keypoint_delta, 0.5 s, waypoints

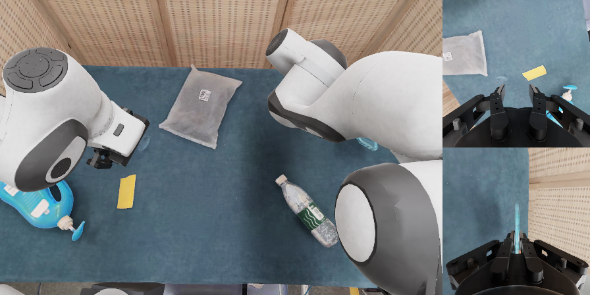R 377 683 389, 77 61 -18, 62 -79 -5, 8. L -218 597 242, -2 99 10, -41 8 -91, 45. Camera 834, 1 93 38, 100 -1 0

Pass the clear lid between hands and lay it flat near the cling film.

R558576512520474499506485498 L481502525505495473500507476
